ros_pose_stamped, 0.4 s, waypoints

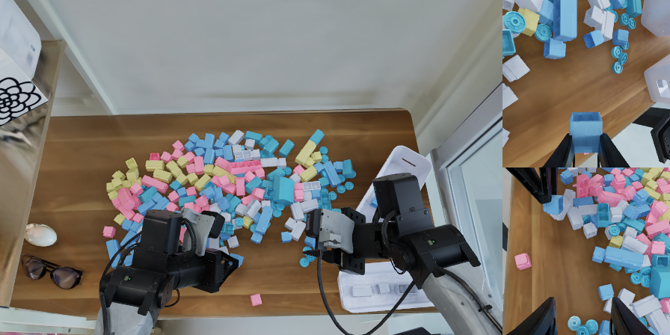R 209 -75 166, 18 74 -65, 98 -19 5, 36. L 194 79 114, 19 -65 -74, -34 -75 57, 18. Camera 58 39 865, 40 -2 -92, -7 -100 -1
right_pose: {position: {x: 0.2090, y: -0.0746, z: 0.1656}, orientation: {x: -0.695, y: -0.586, z: -0.337, w: 0.245}}
right_gripper: {position: 0.0362}
left_pose: {position: {x: 0.1937, y: 0.0790, z: 0.1135}, orientation: {x: 0.923, y: -0.128, z: 0.151, w: 0.330}}
left_gripper: {position: 0.0177}

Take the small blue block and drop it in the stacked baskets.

right_pose: {position: {x: 0.1893, y: -0.0404, z: 0.1514}, orientation: {x: -0.682, y: -0.577, z: -0.336, w: 0.298}}
right_gripper: {position: 0.0365}
left_pose: {position: {x: 0.1891, y: 0.0481, z: 0.1282}, orientation: {x: 0.900, y: -0.034, z: 0.126, w: 0.417}}
left_gripper: {position: 0.0049}
